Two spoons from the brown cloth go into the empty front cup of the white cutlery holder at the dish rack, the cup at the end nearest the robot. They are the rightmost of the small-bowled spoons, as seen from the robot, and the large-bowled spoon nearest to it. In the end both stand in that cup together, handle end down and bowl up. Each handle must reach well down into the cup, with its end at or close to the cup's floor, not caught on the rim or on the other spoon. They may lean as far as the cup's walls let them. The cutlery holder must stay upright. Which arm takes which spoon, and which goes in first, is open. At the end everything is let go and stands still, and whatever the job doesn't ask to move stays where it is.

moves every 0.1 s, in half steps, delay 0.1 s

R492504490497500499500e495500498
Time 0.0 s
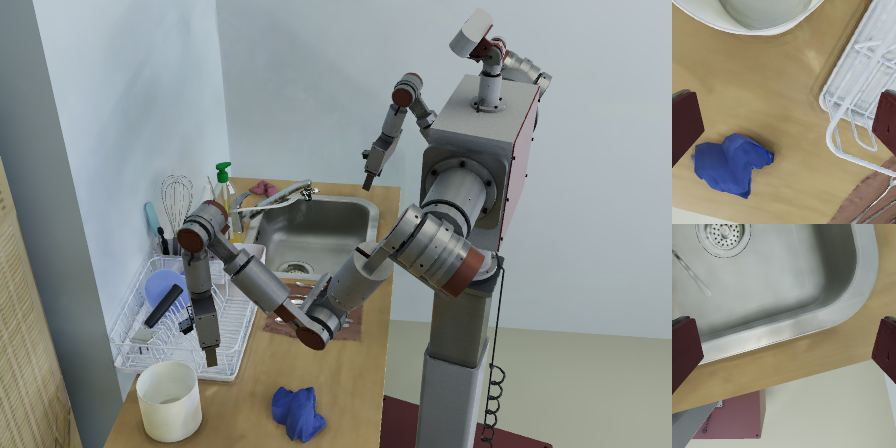C534 R528793745474596510538501592084e601781733 L431789560501600501470499596084e491767552

R467516462493498499500e480502489
R440528427486494497500e460502477
R419538391481492495500e444500469
R407544361480492493500e431496463
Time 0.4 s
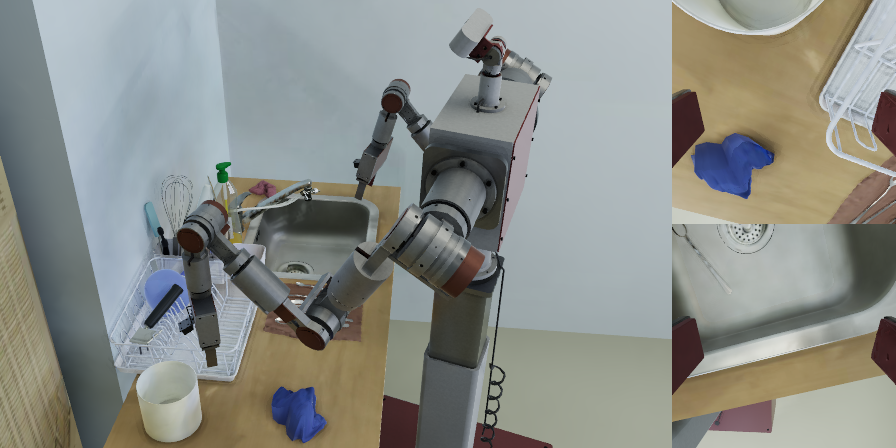C534 R518799731477597500536509593084e593781729 L431789560501600501470499596084e491767552

R404548338483490490500e420490457
R412550326486490486500e414484453
R424552324491490484500e411478450
R439548335498492484500e413472451
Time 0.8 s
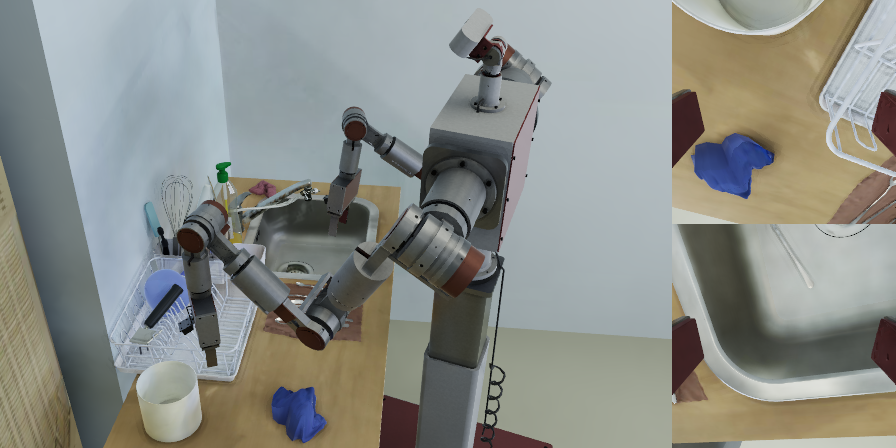C534 R498812691489599488532515594084e575777719 L431789560501600501470499596084e491767552

R453548353505494485500e418468453
R466548380510496487500e427466458
R474544409513500490500e437466463
R482538434514502492500e450470467
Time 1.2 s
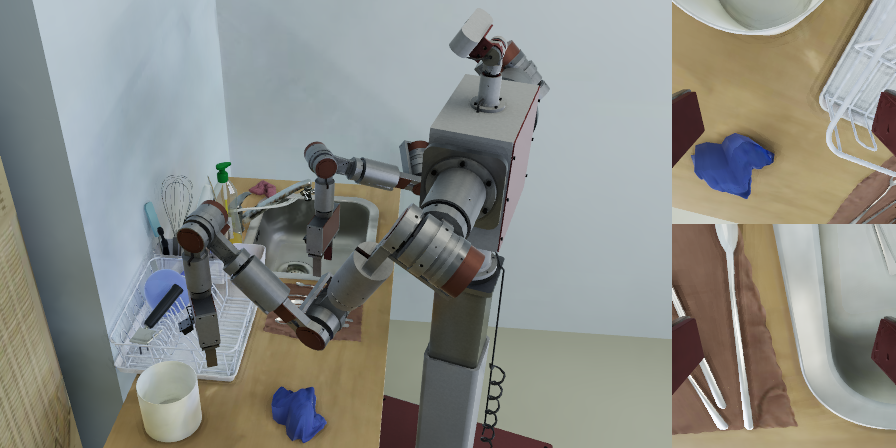C534 R491822670498600494532507594084e562771712 L431789560501600501470499596084e491767552

R487526458512500497500e462476476
R493516477508500499500e479486487
R497506493e491494495
hold
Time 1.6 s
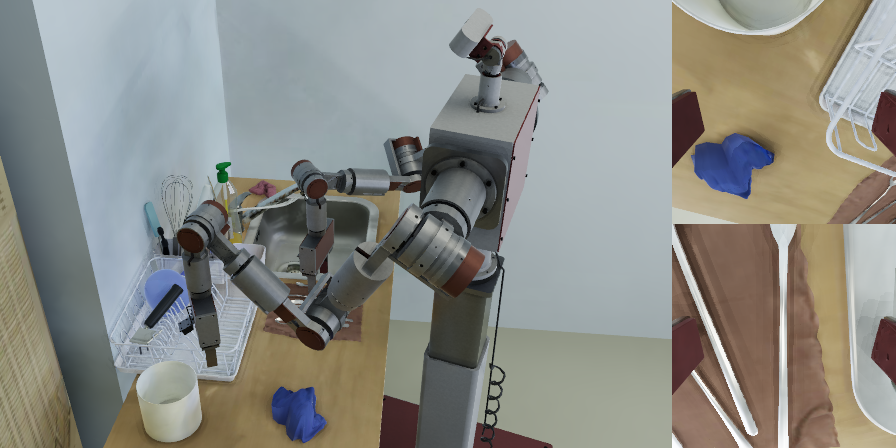C534 R489825664500600500533500595084e555768708 L431789560501600501470499596084e491767552

hold
hold
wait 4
R500502500500500500460
R498504501500500500460
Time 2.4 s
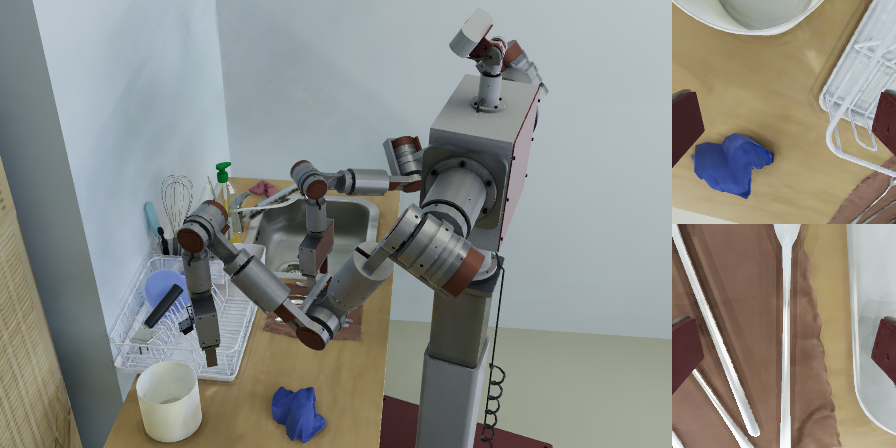C534 R489825664500600500533500595065e555767708 L431789560501600501470499596084e491767552

R498504501500500500460
R500504500500500500469
R500504500500500500484
R498504501500500500495
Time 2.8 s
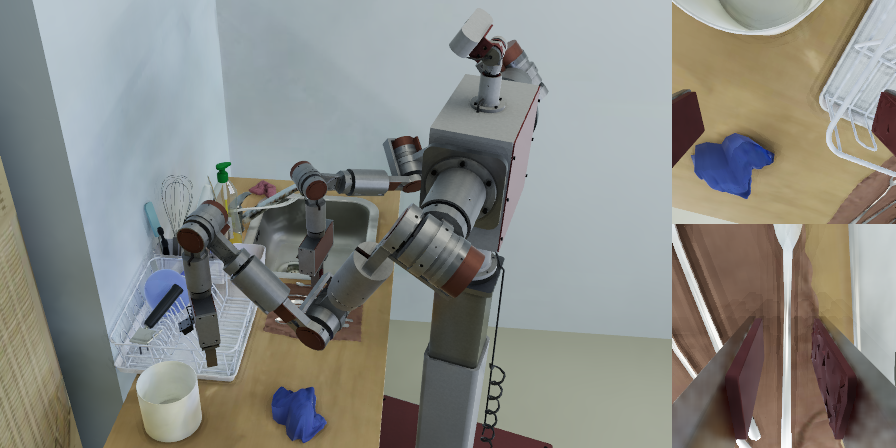C534 R489826664500600500533500594020e555767708 L431789560501600501470499596084e491767552

R498504501
hold
R498504501
R498504501
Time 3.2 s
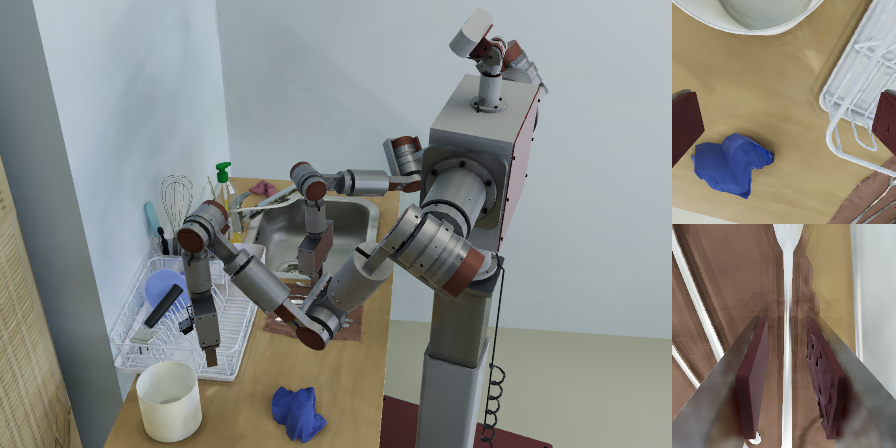C534 R488827664500600500533500594018e555767708 L431789560501600501470499596084e491767552

R498504501e496496510
R497504499e494494511
R498502501
R498504501
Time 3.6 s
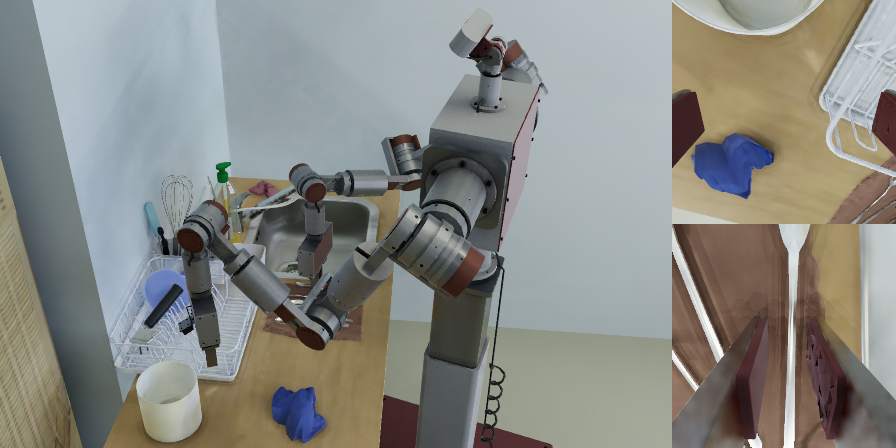C534 R488828664500600500533500595018e554767709 L431789560501600501470499596084e491767552

R496504502
R498504501
R500504500
R500504500
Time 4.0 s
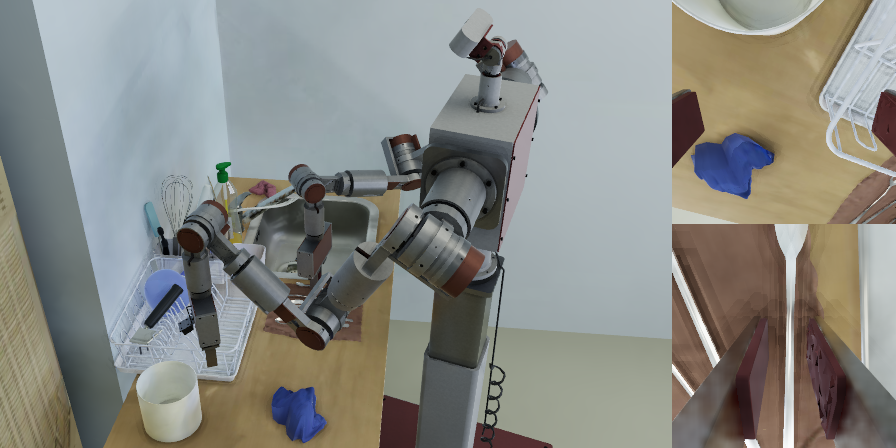C534 R488828664500600500533500594018e554767709 L431789560501600501470499596084e491767552

R500504500
R501506502
R501506502
R500506500
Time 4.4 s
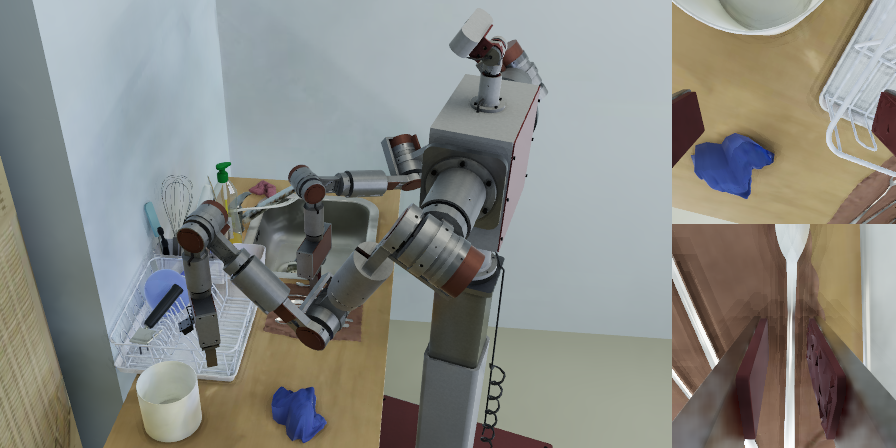C534 R487829664500600500533501594018e554767709 L431789560501600501470499596084e491767552

R500504500
R500504500
R500506500
R500506500
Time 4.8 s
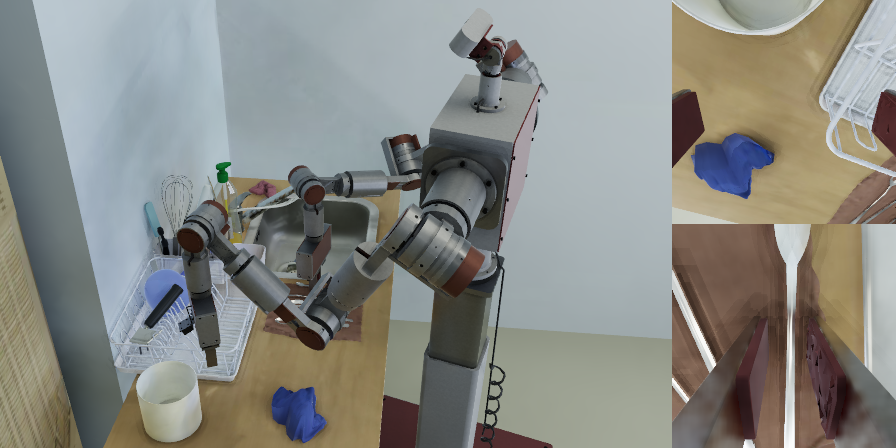C534 R487830664500600500533501594018e554767709 L431789560501600501470499596084e491767552

R500506500e496496510
R500504500e496496512
R501504502
R501506502
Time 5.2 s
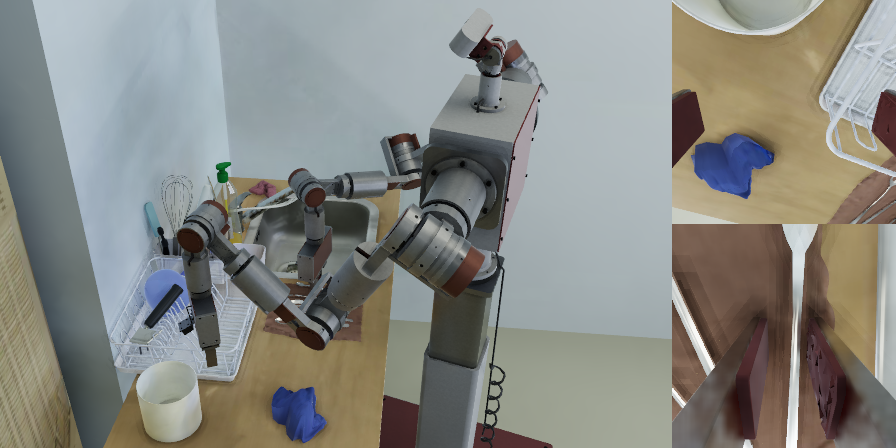C534 R488831663500600499533501595018e554767710 L431789560501600501470499596084e491767552

R500500500
R500500500
R501500502
R503498501
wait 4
R500498500
R500496500
hold
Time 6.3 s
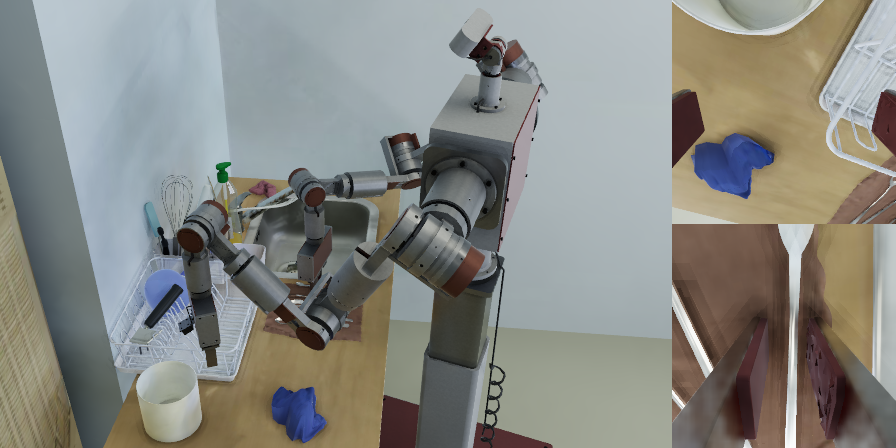C534 R488831664500600499533501594018e554767710 L431789560501600501470499596084e491767552

hold
hold
hold
R500498500500500500482
R500500500500500500482
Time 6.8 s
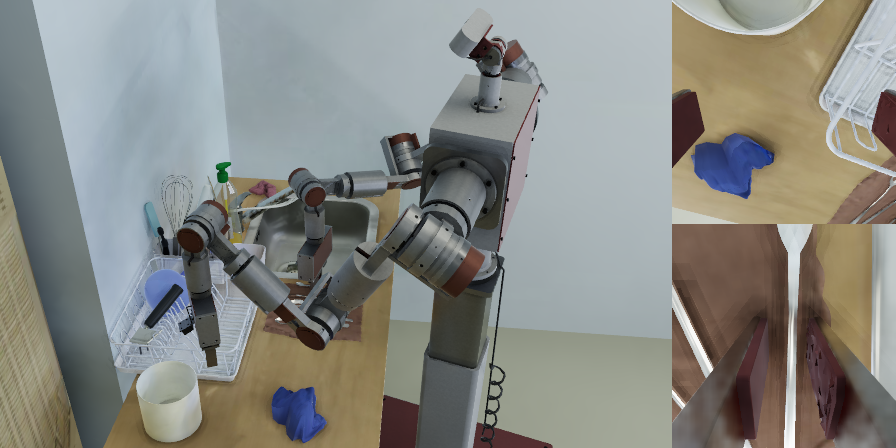C534 R488831664500600499533500594005e554767710 L431789560501600501470499596084e491767552

R500500500500500500495
R500500500500500500495
R500500500500500500495
R500486500
R500472500
R488452503499502509495
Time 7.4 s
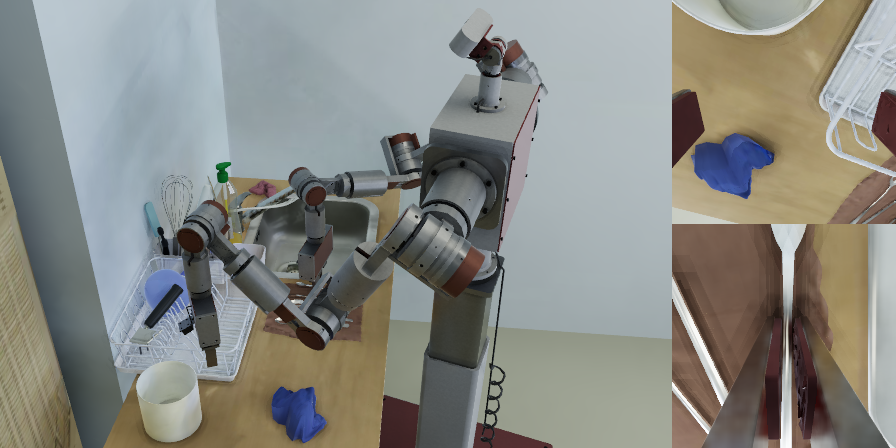C534 R489828664500600500533500594005e554766711 L431789560501600501470499596084e491767552

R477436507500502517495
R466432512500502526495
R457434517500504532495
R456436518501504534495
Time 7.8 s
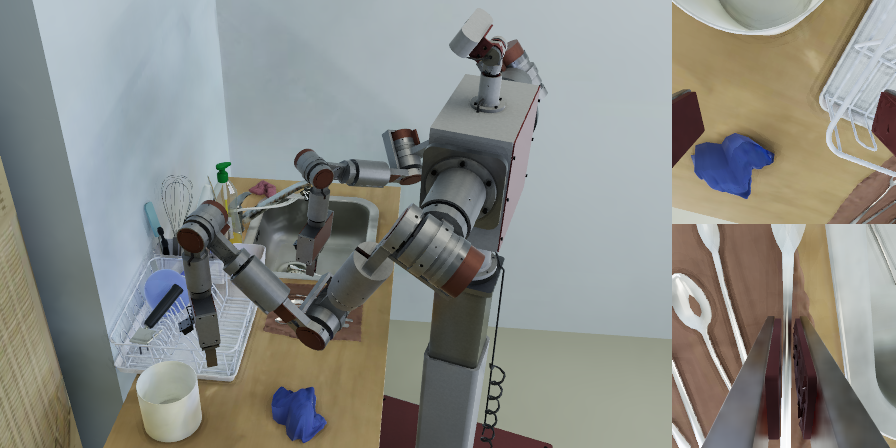C534 R482814666482598500534506594000e554766716 L431789560501600501470499596084e491767552

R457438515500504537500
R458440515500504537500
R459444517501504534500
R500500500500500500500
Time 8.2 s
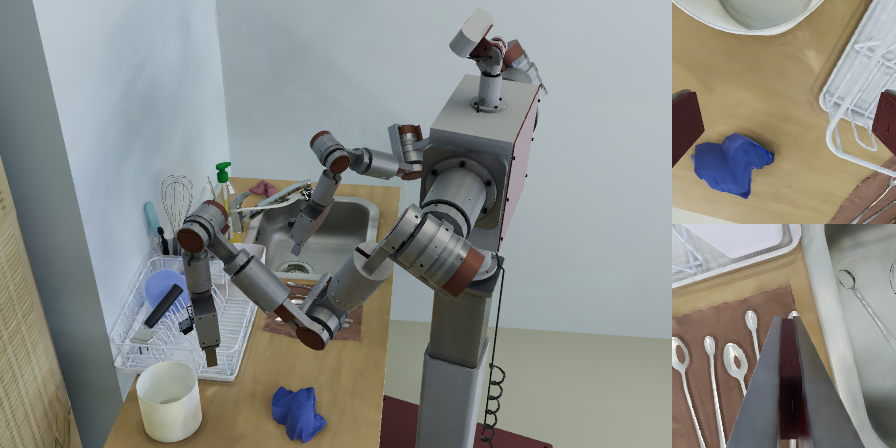C534 R472800669456590501534516593000e556766721 L431789560501600501470499596084e491767552

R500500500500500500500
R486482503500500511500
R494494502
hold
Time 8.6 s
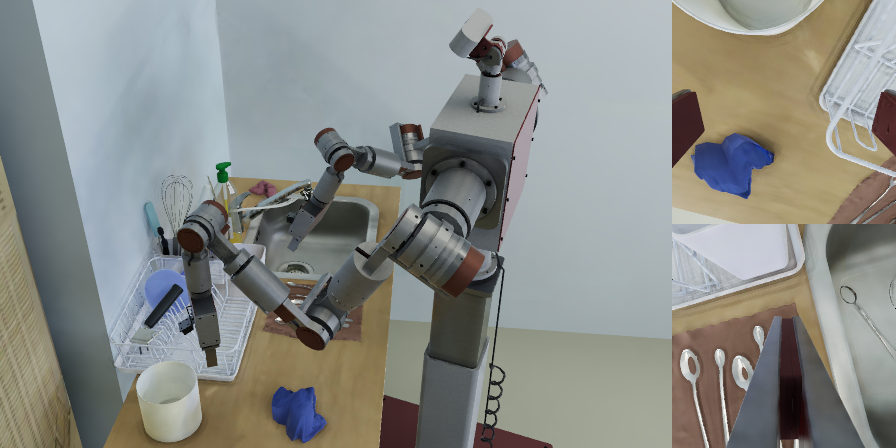C534 R471800669455589501534516593000e556766722 L431789560501600501470499596084e491767552

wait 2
R500500500500500500538
R500500500500500500538
R500500500500500500521
hold
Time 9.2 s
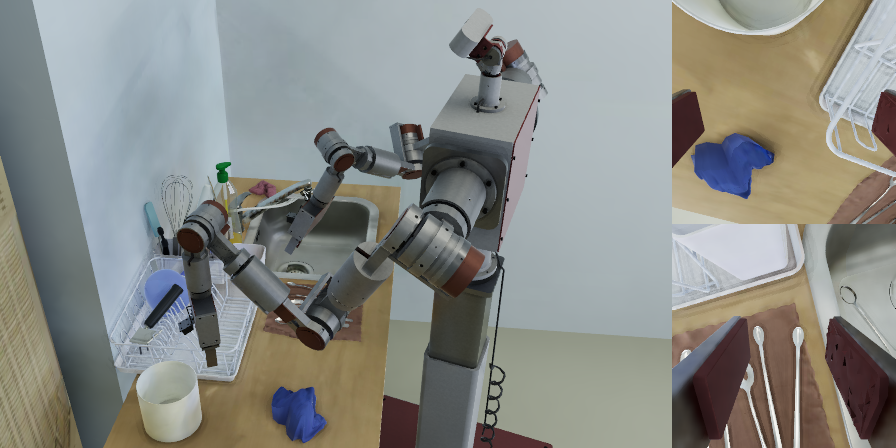C534 R471800669455589501534516593037e556766722 L431789560501600501470499596084e491767552

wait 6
R502508499500500496500e498500494
R504530498501502487500e493500483
R507554495501500476500e490498470
R513572490500498468500e485498458
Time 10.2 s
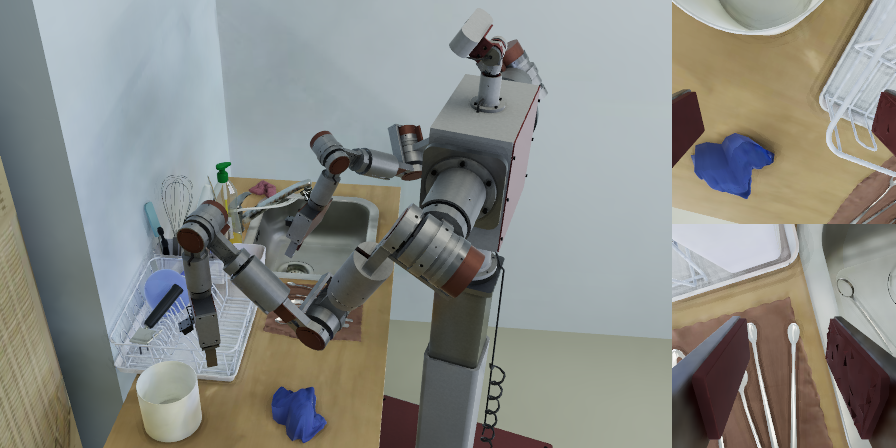C534 R472806670464593502536512593037e555766718 L431789560501600501470499596084e491767552

R524580486500500463500e485496452
R536580483499500461500e485494452
R541570479496498465500e488494455
R537552480497496471500e491496463
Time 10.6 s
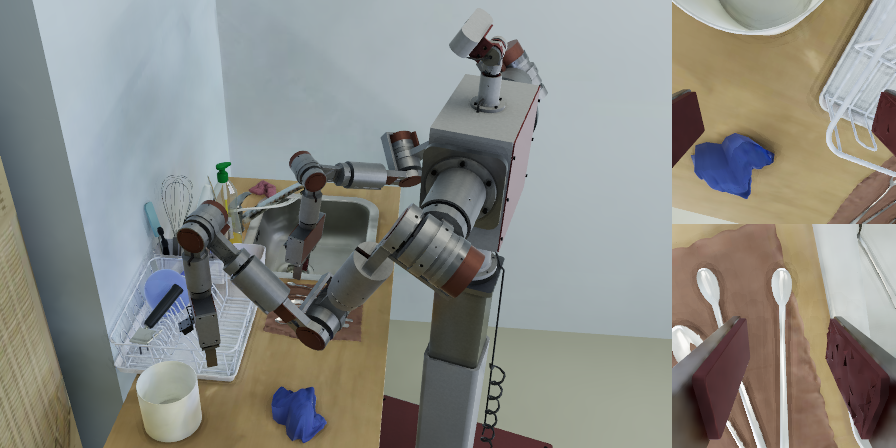C534 R479823666491600501537502593037e552765710 L431789560501600501470499596084e491767552

R525530488497498482500e493496477
R509510494500500494500e496498491
hold
hold
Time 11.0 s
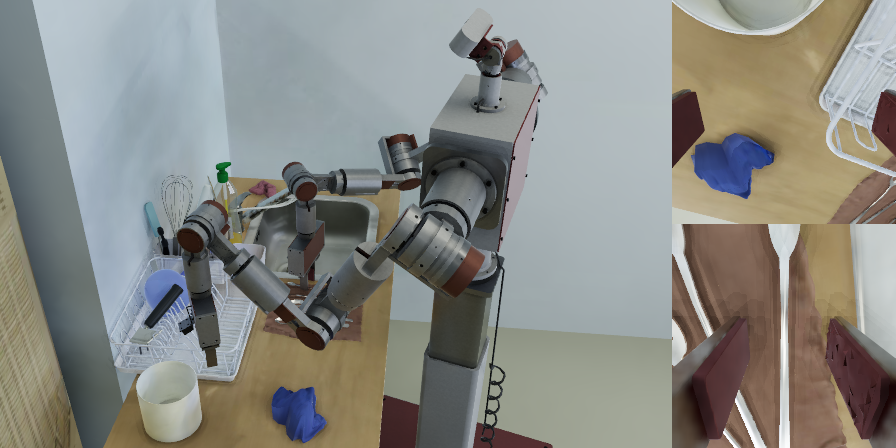C534 R482827664499600500536501593037e551765706 L431789560501600501470499596084e491767552

hold
hold
R500502500500500500480
R500506500500500500480
R500506500500500500493
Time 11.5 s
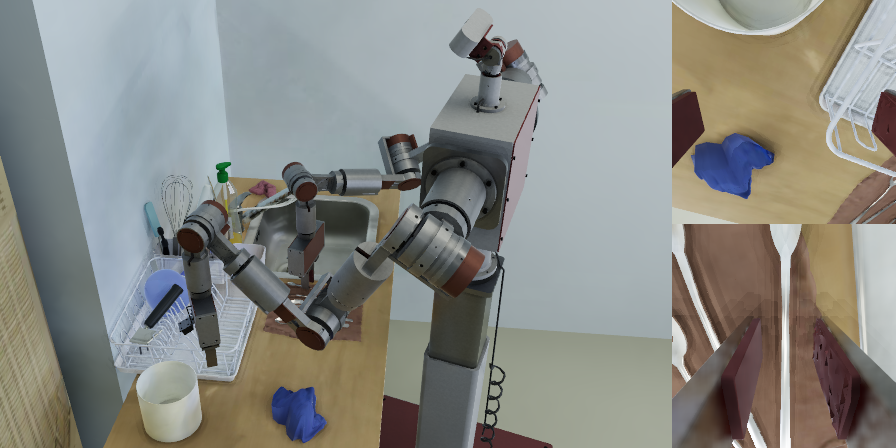C534 R482827665499600500536500593019e551765706 L431789560501600501470499596084e491767552

R501506502
R501506502
R500504500
R500504500
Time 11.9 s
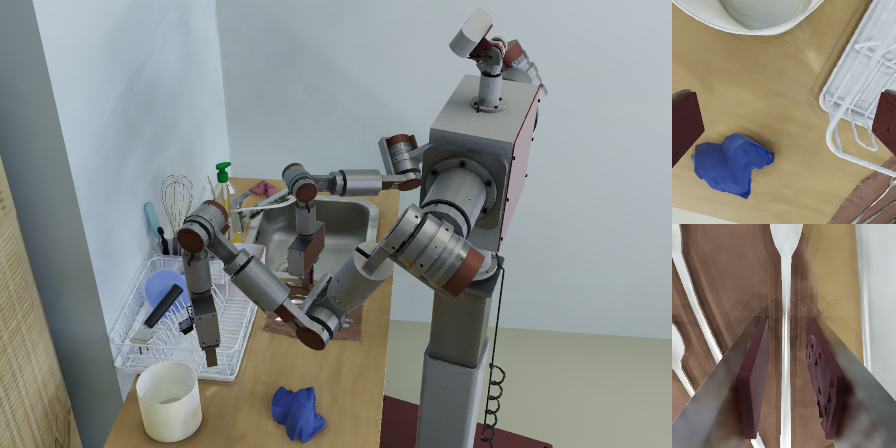C534 R482828664499600500536501593018e552765706 L431789560501600501470499596084e491767552

R500506500
R501506502
R503506501e497498510
R500506500e496496510
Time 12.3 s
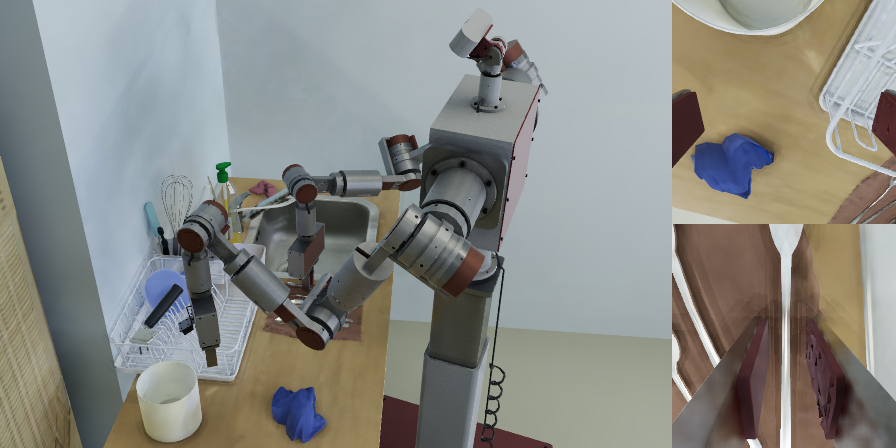C534 R483830664500600500536500593018e552765706 L431789560501600501470499596084e491767552

R498504501
R501504502
hold
hold
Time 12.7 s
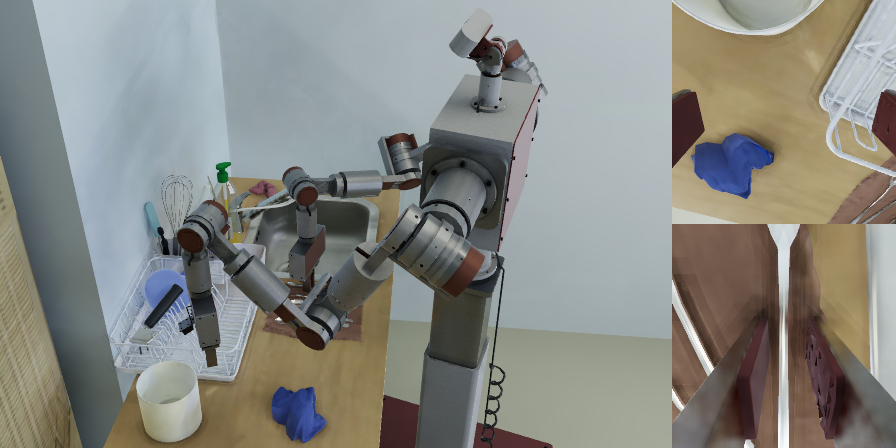C534 R483831665500600500536500593018e552765707 L431789560501600501470499596084e491767552

hold
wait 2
R500500500500500500482
R500500500500500500482
R500500500500500500495
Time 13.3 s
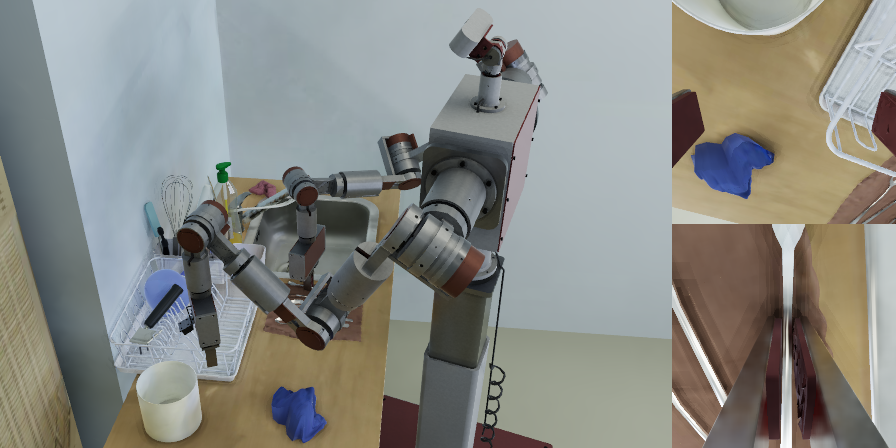C534 R483831665500600500536500593005e552765707 L431789560501600501470499596084e491767552

R500500500500500500495
R500500500500500500495
R500486500
R500472500
R491452504499500507495
R481436508500502515495
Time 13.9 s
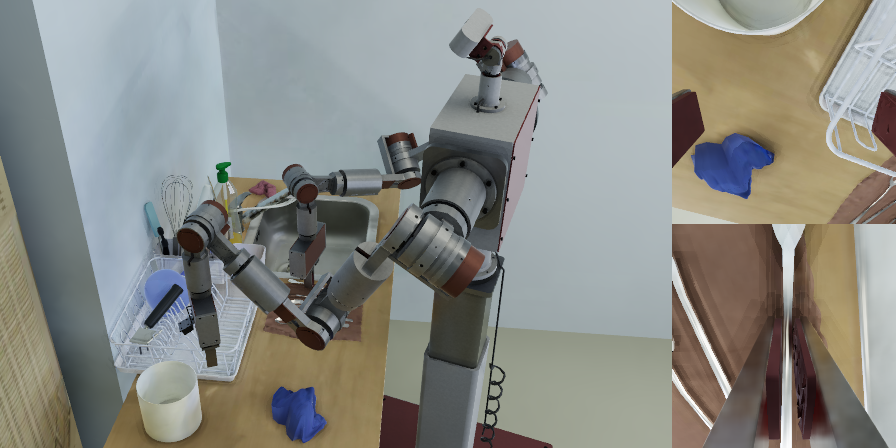C534 R482825665498600500536501593005e551764709 L431789560501600501470499596084e491767552

R470434510500502526495
R460436514501502534495
R460438518502504536495
R463440515501504534495
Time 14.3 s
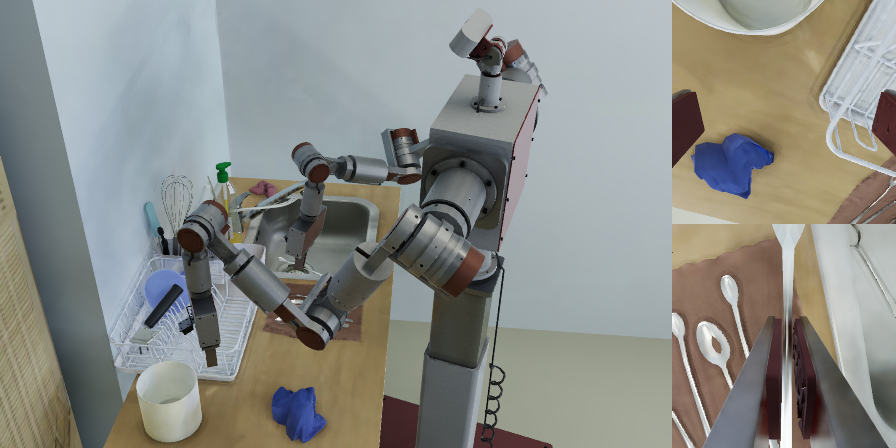C534 R474810668475597500536509593005e553765715 L431789560501600501470499596084e491767552

R463440515501502534495
R463442515502502536495
R465446514500504537495
R467448515499504535495
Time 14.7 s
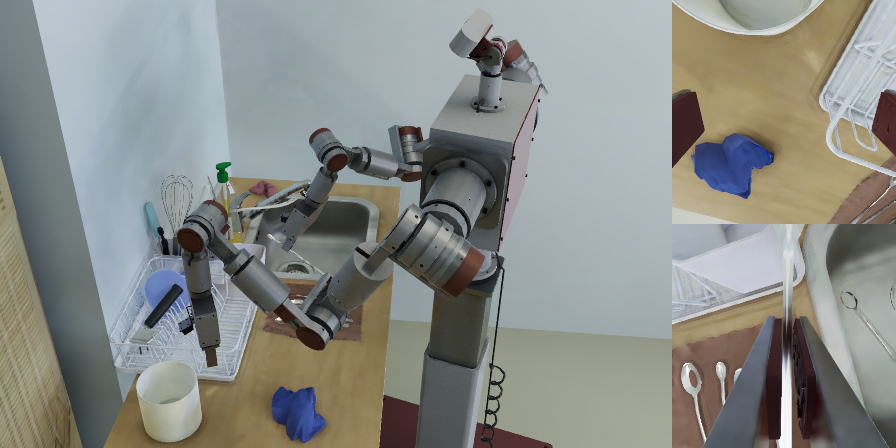C534 R466797671449586502535519592005e557767720 L431789560501600501470499596084e491767552

R467448515501504534495
R469450513501504534495
R470452512501504534495
R471454514502504536495
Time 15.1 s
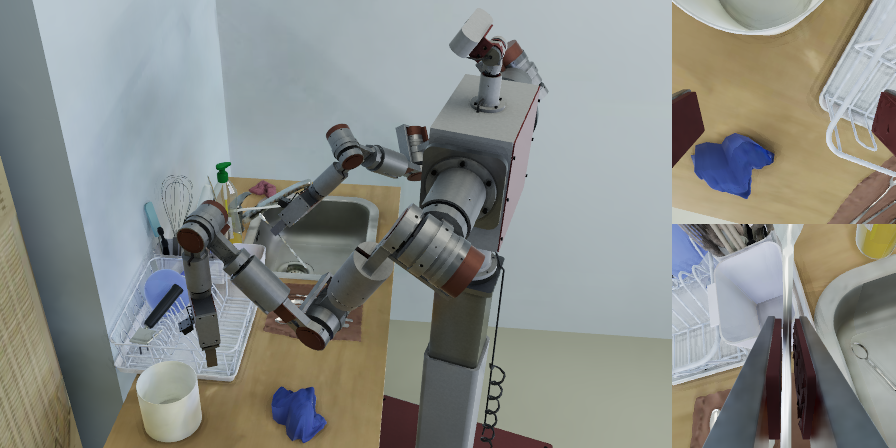C534 R458786674428570504532528591005e562769725 L431789560501600501470499596084e491767552

R471456514502502536495
R470456512502502536495
R472458511501504534495
R475460512501504534495
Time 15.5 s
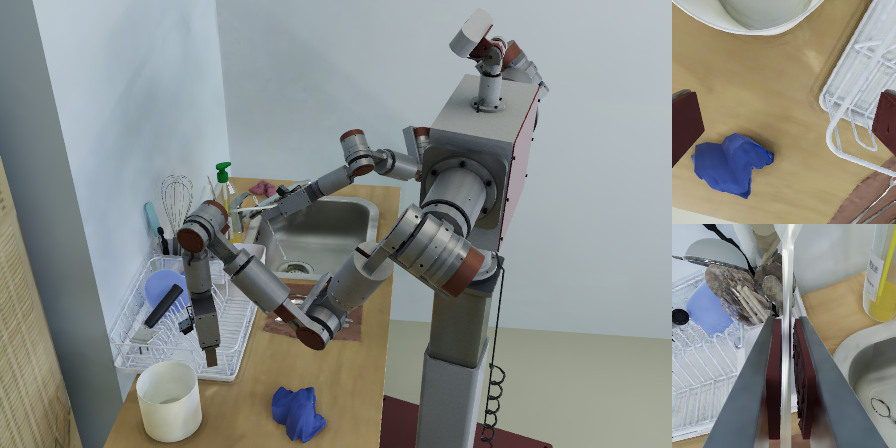C534 R452776676412548506526535590005e568772728 L431789560501600501470499596084e491767552

R477462512502504536495
R476464510502504536495
R478466509501502534495
R480468508503502533495
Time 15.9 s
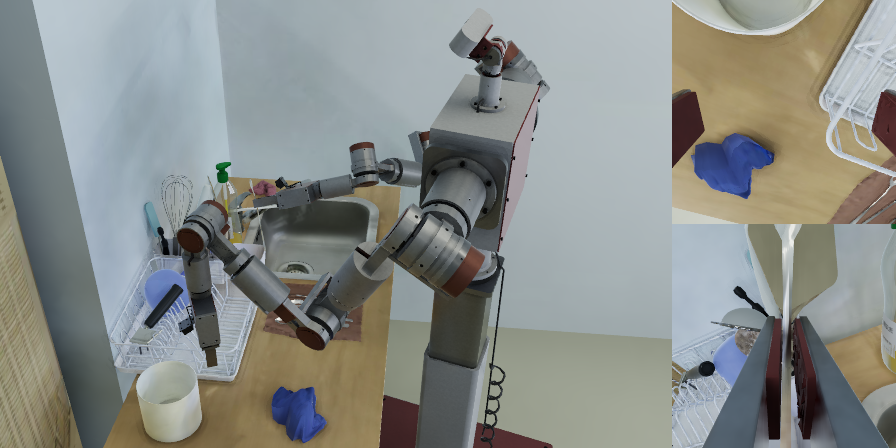C534 R447766678403521509517541589005e574776728 L431789560501600501470499596084e491767552

R483474507502504527495
R488484507501502519495
R494492502502500510495
hold
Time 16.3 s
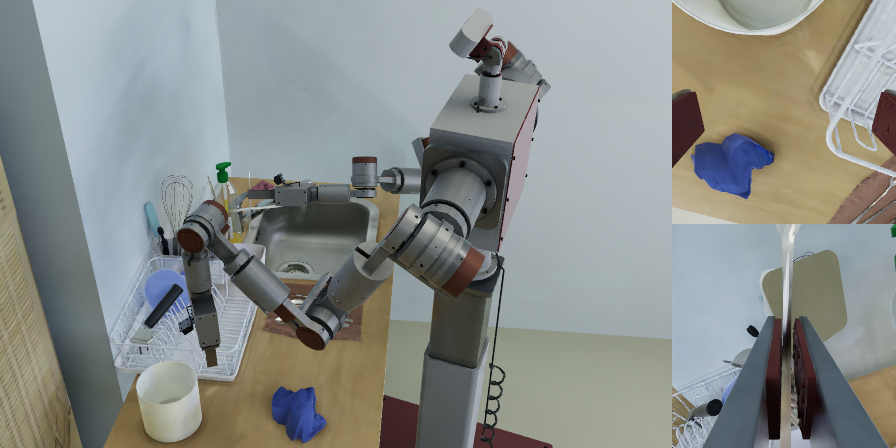C534 R444762680401506511512542590005e577778726 L431789560501600501470499596084e491767552

hold
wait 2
R494512500498502501495e498500494
R477546503e497502486
R465584504500504500495e495504478
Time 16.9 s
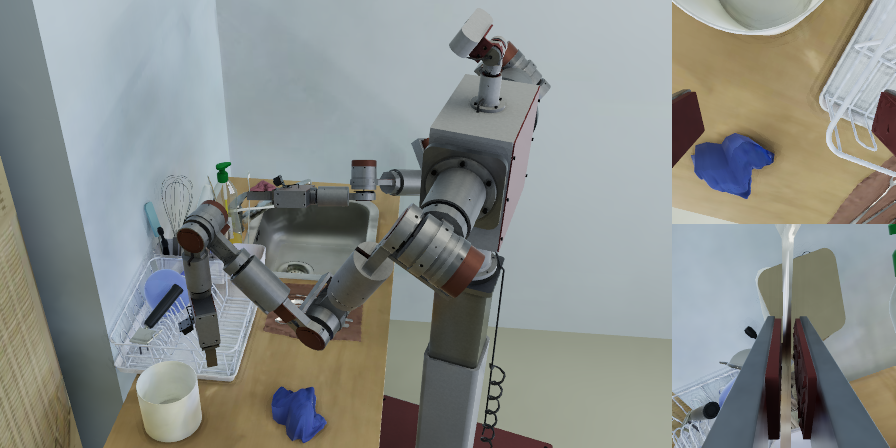C534 R442767680401506512513543589005e577778725 L431789560501600501470499596084e491767552

R463610500e493504473
R469612493503498501495e493504473
R478598489504496500495e495504476
R489562494e496502484
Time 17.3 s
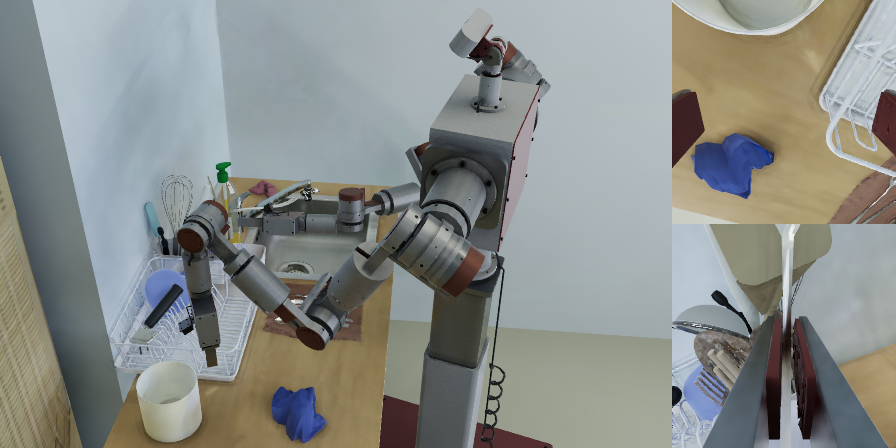C534 R435790680401505512513543589005e576779720 L431789560501600501470499596084e491767552

R496522495e500500494
hold
hold
hold
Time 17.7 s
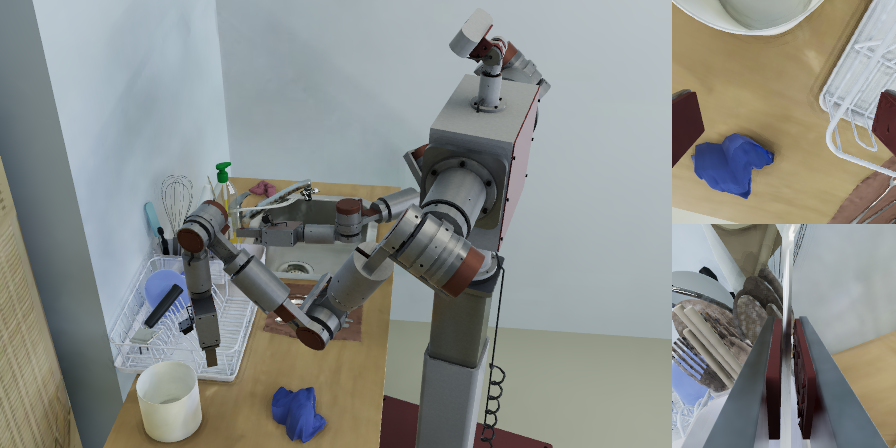C534 R434793679401505512513542590005e576779719 L431789560501600501470499596084e491767552

hold
R500500500500498500540
R500500500500498500540
R500500500500500500534
R500500500500500500512
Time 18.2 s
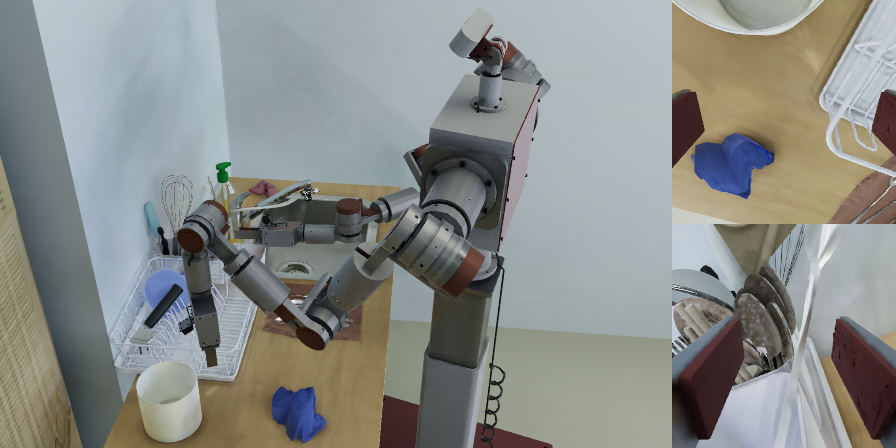C534 R434793679401505511513542590052e576779719 L431789560501600501470499596084e491767552

hold
hold
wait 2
R513500499
R524498497
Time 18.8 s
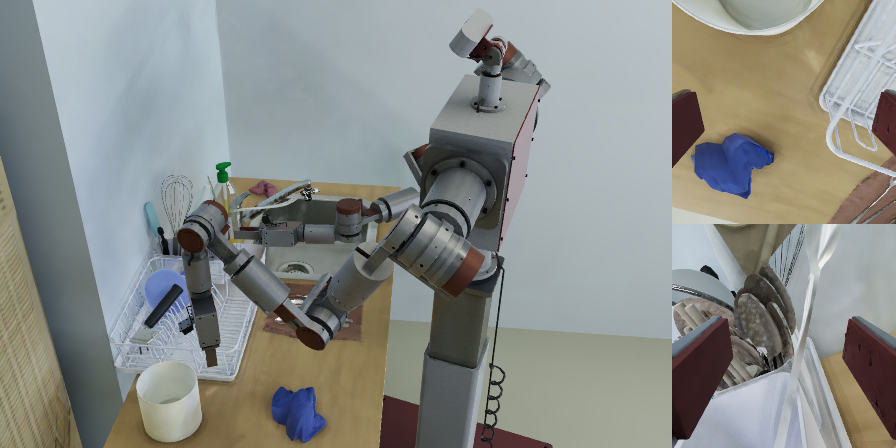C534 R435793679401505511512542590054e578780718 L431789560501600501470499596084e491767552

R523500497e536518481
R529488497502498488500e540516492
R542476496502496480500
R555462491499492472500
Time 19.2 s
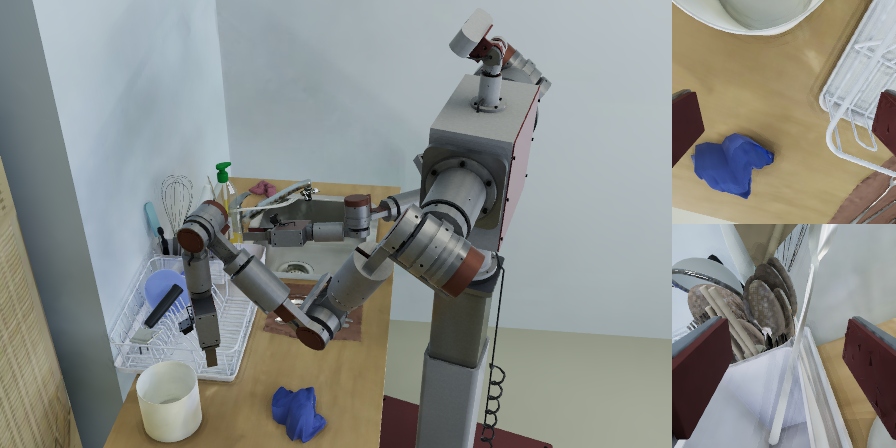C534 R443792677401514509514539591054e582781721 L431789560501600501470499596084e491767552

R564454493504490466500
R567452494503490464500
R568450492503492464500e472478531
R555456493503492464500e460476514
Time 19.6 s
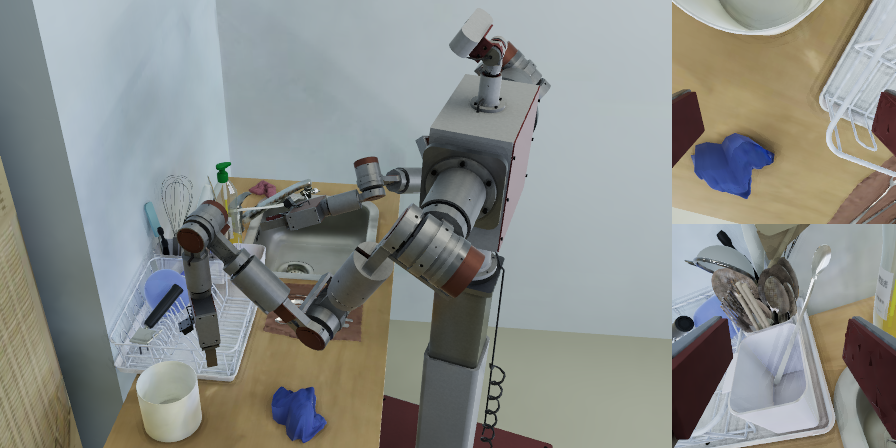C534 R457782676408540504517531593054e579777731 L431789560501600501470499596084e491767552

R547464494503490464500
R523480497503494481500
R502492499
hold
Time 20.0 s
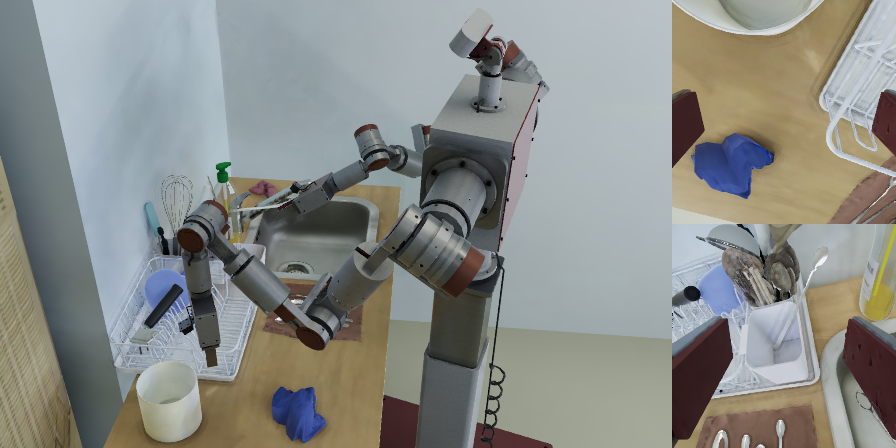C534 R463775675415552500517527595054e572773732 L431789560501600501470499596084e491767552

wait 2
R499508498499500498500e498500494
R495530493502500488500e490500487
R492556486504500477500e476496473
R493578477506498467500e468494463
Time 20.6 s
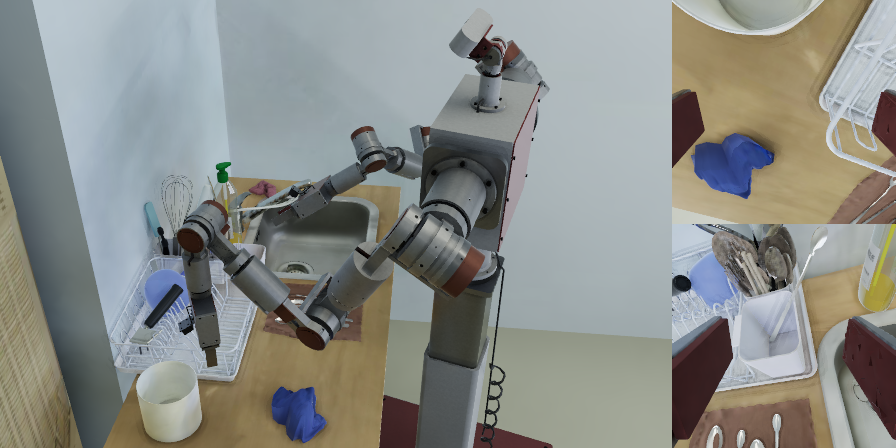C534 R462783674420560501520524595055e569773729 L431789560501600501470499596084e491767552

R499594470508494460500e462492455
R508602462506492457500e461490447
R522602454506490452500e459486441
R536598446507488448500e455482436
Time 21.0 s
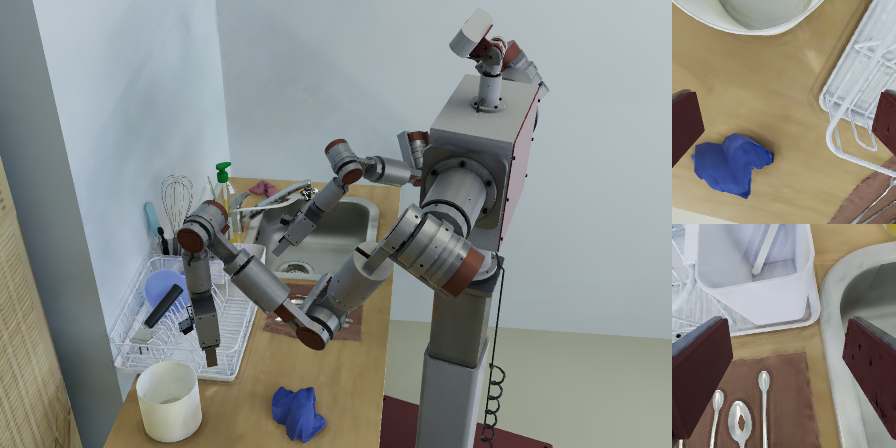C534 R464806666445583502520512597055e562770718 L431789560501600501470499596084e491767552

R548590444505486448500e458480435
R558574440503484449500e463478435
R562558445503484454500e467478440
R563544448500486459500e474480446
